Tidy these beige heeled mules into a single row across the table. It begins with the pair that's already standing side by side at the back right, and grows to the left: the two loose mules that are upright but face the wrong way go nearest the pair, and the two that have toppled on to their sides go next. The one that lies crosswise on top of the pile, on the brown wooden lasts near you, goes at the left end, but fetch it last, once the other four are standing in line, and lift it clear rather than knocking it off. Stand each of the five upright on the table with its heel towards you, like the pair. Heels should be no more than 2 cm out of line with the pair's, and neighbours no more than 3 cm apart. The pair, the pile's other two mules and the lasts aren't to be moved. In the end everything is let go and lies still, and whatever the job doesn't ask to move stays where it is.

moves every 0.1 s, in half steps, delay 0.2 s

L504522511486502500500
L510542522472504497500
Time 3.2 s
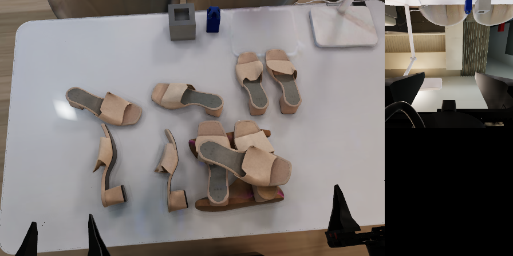C571 R574617265489511599401498490084 L447615250487514598401500487084

L519562546460508495500
L522568564457508493500
L527568582461506489488
L531560594470504487488
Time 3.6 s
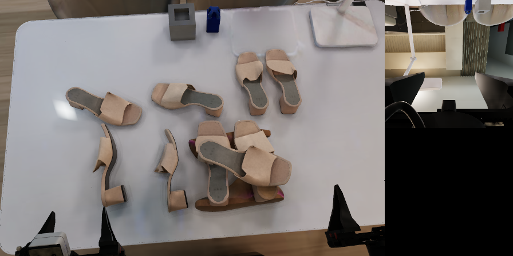C571 R574617265489511599401498490084 L450628255492539592400500491084

L531558603478498486483
L529558606482494485488
L529560606482492485483
L529562604480490485488
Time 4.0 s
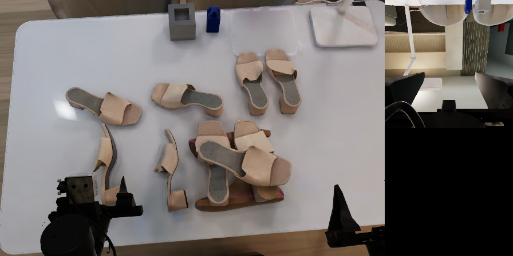C571 R574617265489511599401498490084 L456643272498560580400507493065

L530566600478490486483
L529572596476490486488
L529578592474490487483
L531580590472490487488
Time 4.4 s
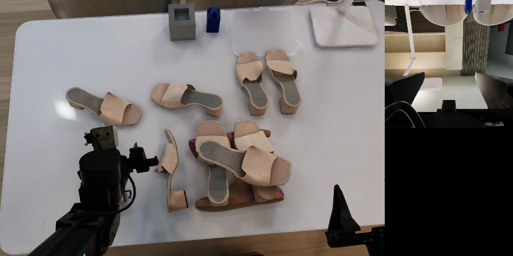C571 R574617265489511599401498490084 L463657296501571570402516485040

L534580589472490487483
L532582587470490487488
L533584583470490487485
L531586580469490489490
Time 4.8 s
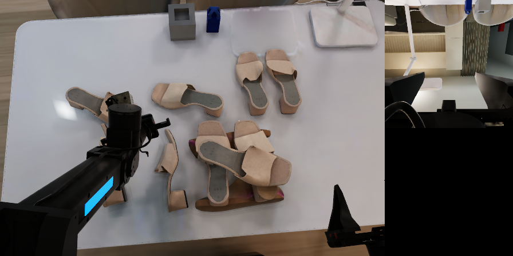C571 R574617265489511599401498490084 L469670316504581559405522476018

L526574561473492491488
L519562542475494494494
L510540516482496497500
L503526494490500500500
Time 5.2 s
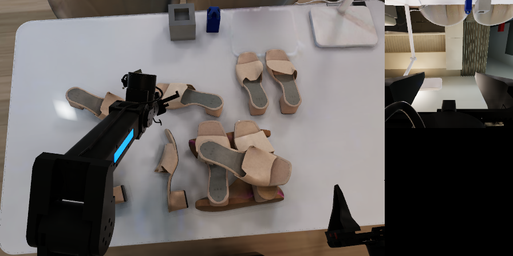C571 R574617265489511599401498490084 L474682332507588548408524468000

L502518490
L501514494
L501514494
L501516494
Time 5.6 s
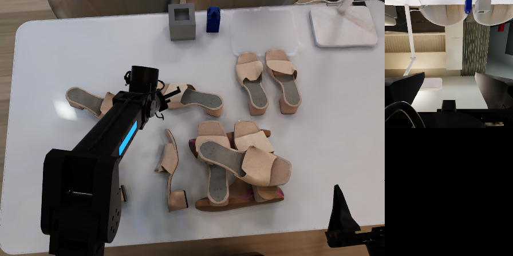C571 R574617265489511599401498490084 L474683332507589545409524467000

L501512494
L501506496
hold
hold
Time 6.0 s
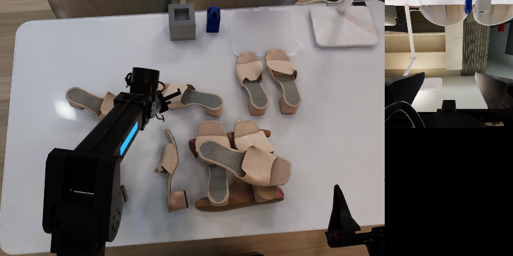C571 R574617265489511599401498490084 L474685332507590544408523467000

hold
L506526501
L514550502
L512562502
L506556503
L502534523
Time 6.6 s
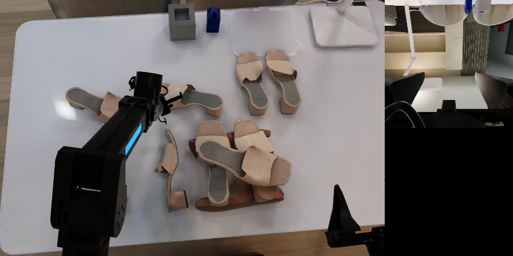C571 R574617265489511599401498490084 L476691331507590542408522468000

L506518537
L505504545511498498500
L503500543515498496500
L506498548519498495500
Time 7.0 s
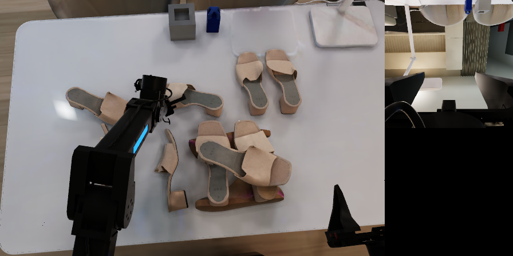C571 R574617265489511599401498490084 L477698335507589544408523468000

L509496552521498495500
L513494553523500496500
L514494551523500496500
L518494548521500495500
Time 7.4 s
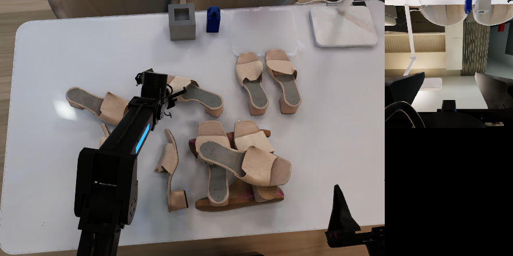C571 R574617265489511599401498490084 L478699344508584554409528470000

L521494546521500495500
L513496529513498496500
L508496512506498499500
L501468494
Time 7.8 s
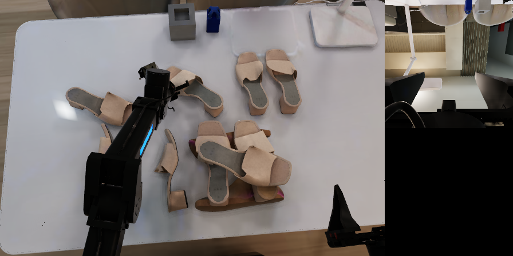C571 R574617265489511599401498490084 L480699352510576564409533474000

L497442483
L496412497507500497500
L498400514511500498500
L500438510
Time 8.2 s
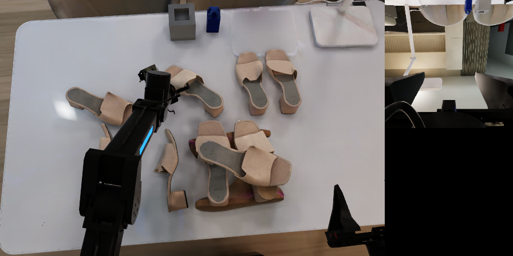C571 R574617265489511599401498490084 L480692349509577563409532474000

L499476504
L498496500
L498496502
L497494504
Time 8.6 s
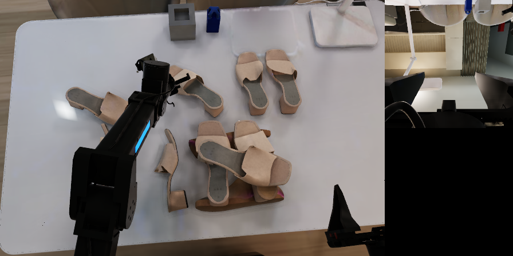C571 R574617265489511599401498490084 L481685350510575565409534475000

L499494504
L499494504
L500494502
L500496502
hold
L500496502
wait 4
R492522511486498498500 L479488480500502502500
R484542522472494497500 L454476458497502506500
R469560541459490493500 L424464443498504510500
R454558559455486492500 L410458432498506512500
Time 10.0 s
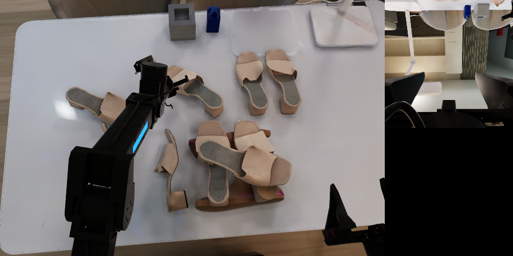C571 R573624267488524596401498488084 L477683346510577563409532475000

R440550579461482491500 L409460426498506512500
R434540592469482491500 L411460424498508512500
R426530601477480490500 L412460422496508512500
R424526603481480491500 L414460421496508512500
